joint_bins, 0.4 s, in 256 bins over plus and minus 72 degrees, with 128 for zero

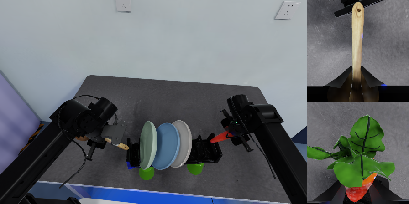R joints 12 84 91 -77 13 74, 315 -287 237, 35 -17 -92, -87 -43 -26, 30. L joints -30 78 94 -91 -12 71, 234 219 259, 32 5 -95, -94 17 -30, 11. Camera -66 15 798, 69 4 -72, 8 -100 2

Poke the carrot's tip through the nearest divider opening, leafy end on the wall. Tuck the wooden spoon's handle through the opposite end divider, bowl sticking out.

128 128 128 128 128 128 39 128 129 129 128 128 127 0
